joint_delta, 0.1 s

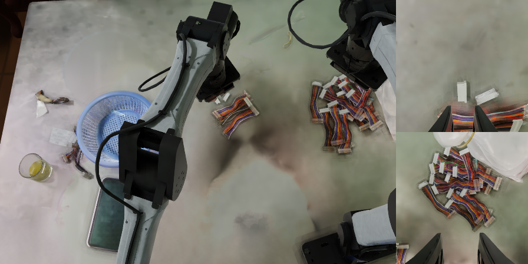R joints -11 87 81 -76 11 51, 275 -320 193, 10 -22 -97, -90 -44 0, 31. L joints -37 150 141 -79 0 -50, 405 -76 39, 2 -2 -100, 22 -98 2, 19. Camera 2 -2 864, 37 -1 -93, -30 -95 -11

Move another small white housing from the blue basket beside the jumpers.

R500500500500500500501 L494520491502498499501
